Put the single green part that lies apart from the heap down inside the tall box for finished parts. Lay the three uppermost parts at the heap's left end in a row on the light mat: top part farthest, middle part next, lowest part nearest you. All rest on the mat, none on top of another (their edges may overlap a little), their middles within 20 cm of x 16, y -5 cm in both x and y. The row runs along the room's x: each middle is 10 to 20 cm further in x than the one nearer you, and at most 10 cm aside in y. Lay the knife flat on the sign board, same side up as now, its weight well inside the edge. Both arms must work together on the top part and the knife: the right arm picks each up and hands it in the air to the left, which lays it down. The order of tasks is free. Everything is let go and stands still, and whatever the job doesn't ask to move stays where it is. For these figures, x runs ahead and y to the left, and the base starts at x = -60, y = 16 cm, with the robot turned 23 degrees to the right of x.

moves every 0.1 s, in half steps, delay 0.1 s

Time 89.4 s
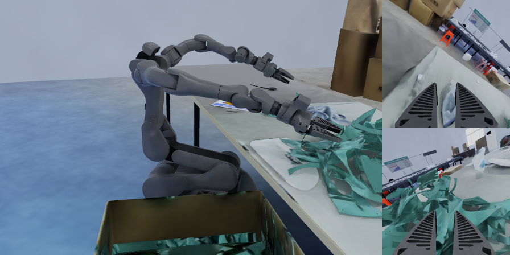C520 R640611547589532466456532416041e480579592 L651603761589546497528440425044e513543818 E500530

R511504502
R507502503
R503500505
R503498505
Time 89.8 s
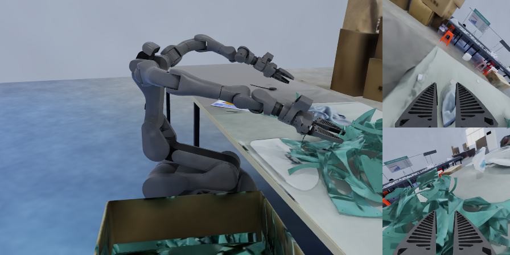C520 R642612547589532466456532416041e482580593 L651603761589546497528440425044e513543818 E500530

R503498503
hold
R501498504
hold
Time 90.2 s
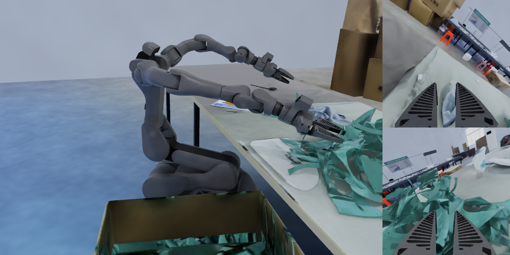C520 R642612547589532466457532416041e482580593 L651603761589546497528440425044e513543818 E500530

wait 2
R500500500502500500495
R500500500502500500495
R500500500500502500490
R500500498500502500490
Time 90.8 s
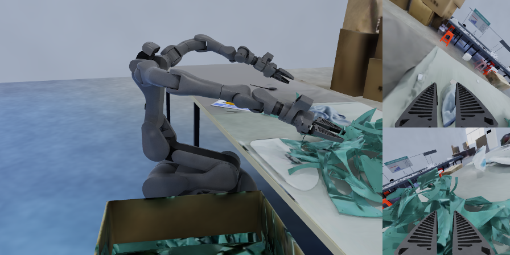C520 R642612548589532467457533416035e482580593 L651603761589546497528440425044e513543818 E500530

R500500500500500500490
R500498500500500498490
R500498500500500500490
R500500500500500500490
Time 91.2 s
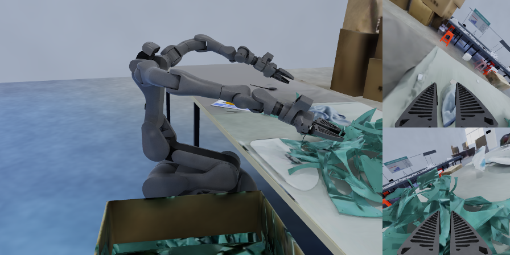C520 R642612547589532466456533416024e482580593 L651603761589546497528440425044e513543818 E500530

R500500500500500500495
R500498500500500500495
R500498500500500500495
R500498500500500500505
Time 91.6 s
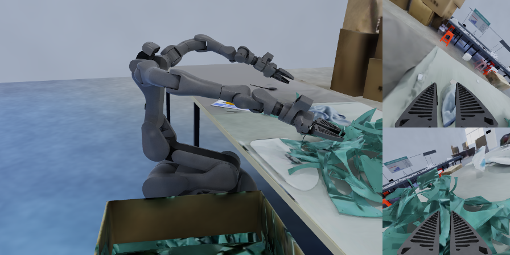C520 R642612548589532466456533416023e482579593 L651603761589546497528440425044e513543818 E500530

R495474507
R491448516
R485418528
R483406536
R481406547
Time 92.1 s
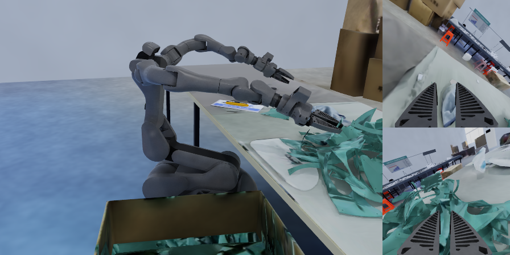C520 R640602552588533466456533417023e479576592 L651603761589546497528440425044e513543818 E500530

R479410556
R476414560
R476416562
R486448538
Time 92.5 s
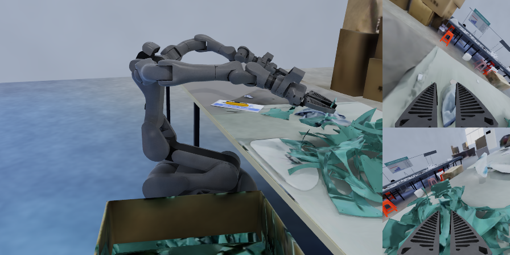C520 R635586563588533466456533417023e475570590 L651603761589546497528440425044e513543818 E500530

R497476513
R498496500
hold
R500496500
R500496500
hold
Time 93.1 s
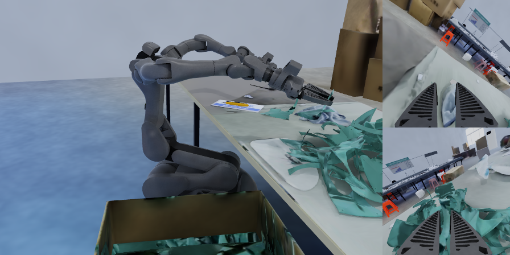C520 R634582566589532467456533416023e474568590 L651603761589546497528440425044e513543818 E500530

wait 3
R507498513498496500500e504500501
R525496550494488501500e516504507
R550496600488474501500e532508514
R565516652484462503500e548516523
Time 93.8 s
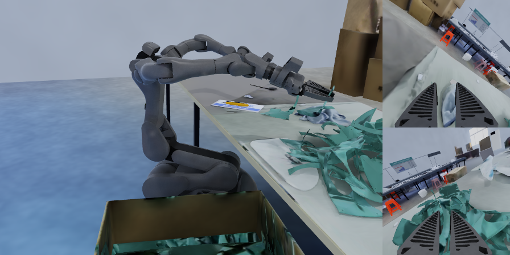C520 R636579570590531469459532415023e476567590 L651603761589546497528440425044e513543818 E500530

R570530694483452506500e560524530
R563552728484446510500e570534540
R546578748486442513500e574544550
R525600761491440514500e572556558
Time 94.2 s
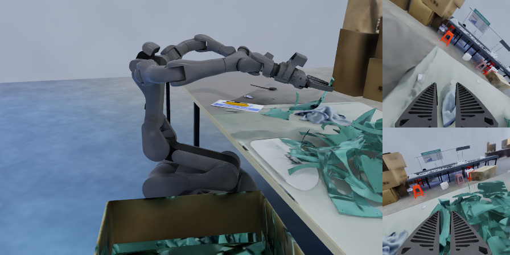C520 R651580614595530500494520402023e489572598 L651603761589546497528440425044e513543818 E500530

R501618755495442517500e569566565
R477630740500446520500e562574573
R456636718505450525500e553578575
R441638693512454526500e541580577
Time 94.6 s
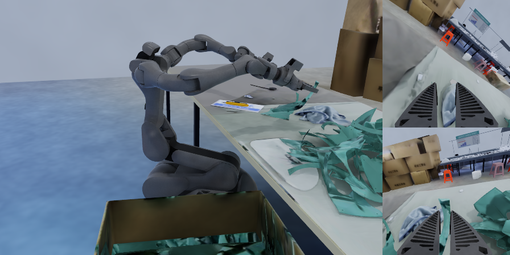C520 R650596663585539536531519407023e501584610 L651603761589546497528440425044e513543818 E500530

R429632666516460527500e528580572
R425626637516468529500e518574568
R427610610516474527500e511564561
R434592585517480523500e505556550
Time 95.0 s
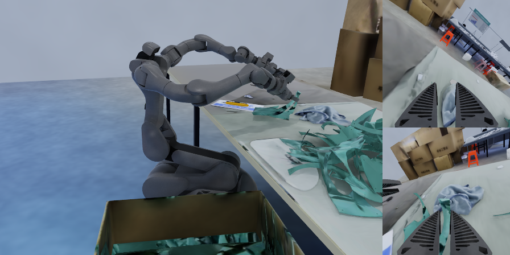C520 R639614691568545558548532419023e507596623 L651603761589546497528440425044e513543818 E500530

R448572562514486519500e500544537
R465550536507492513500e499526523
R485526515503496505500e500512510
R495512503
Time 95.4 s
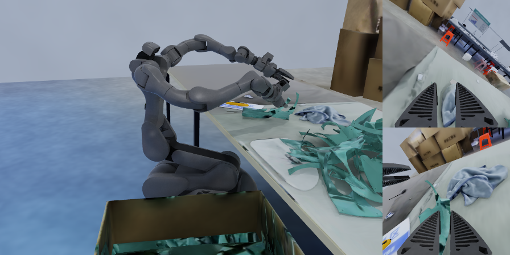C520 R629626704555547569552546428023e508604630 L651603761589546497528440425044e513543818 E500530

R498508500
R500508498
R500508498
R500508498
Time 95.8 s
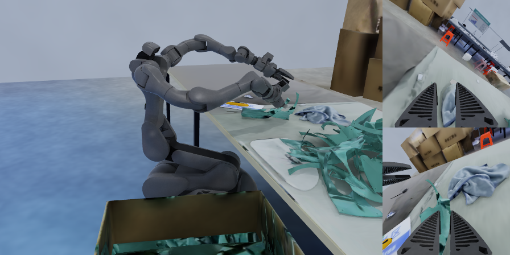C520 R628626704554547570552546428023e508604631 L651603761589546497528440425044e513543818 E500530

R500506498
hold
hold
hold
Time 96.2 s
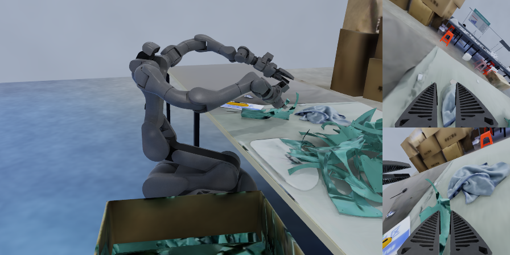C520 R628627704554547570552546428023e508605631 L651603761589546497528440425044e513543818 E500530

hold
R502504500
R502508500
R500512500
R498514500
R498516500
